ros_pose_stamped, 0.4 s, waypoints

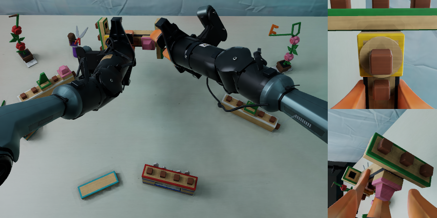R 426 -22 220, 70 53 -48, -17 -54 -83, 53. L 477 64 172, 90 -17 -39, 40 5 91, 31. Camera -11 -3 706, 48 -3 -88, -2 -100 2
right_pose: {position: {x: 0.4257, y: -0.0220, z: 0.2197}, orientation: {x: -0.824, y: 0.251, z: -0.299, w: 0.411}}
right_gripper: {position: 0.0525}
left_pose: {position: {x: 0.4774, y: 0.0639, z: 0.1724}, orientation: {x: 0.608, y: 0.571, z: 0.326, w: 0.446}}
left_gripper: {position: 0.0313}

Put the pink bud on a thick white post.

right_pose: {position: {x: 0.4060, y: -0.0060, z: 0.2134}, orientation: {x: -0.685, y: 0.492, z: -0.285, w: 0.457}}
right_gripper: {position: 0.0534}
left_pose: {position: {x: 0.4761, y: 0.0637, z: 0.1706}, orientation: {x: 0.611, y: 0.573, z: 0.318, w: 0.445}}
left_gripper: {position: 0.0000}
